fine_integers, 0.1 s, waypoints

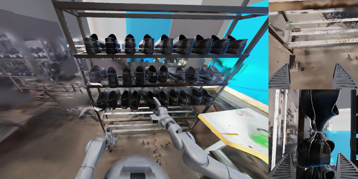R 546 -150 78, 96 17 -23, 22 4 97, 119. L 438 234 -281, 52 0 -86, -1 -100 -1, 119. Base. Camera 44 25 559, 84 0 -54, 0 -100 1
54640,-15015,7812,12713,15176,12038,11909,43781,23443,-28073,-30211,133,-8434,11860,0,0,0

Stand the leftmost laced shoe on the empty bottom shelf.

54856,-15157,7519,12668,15091,12067,11909,43787,23443,-28082,-30212,133,-8431,11860,-23,-4,0
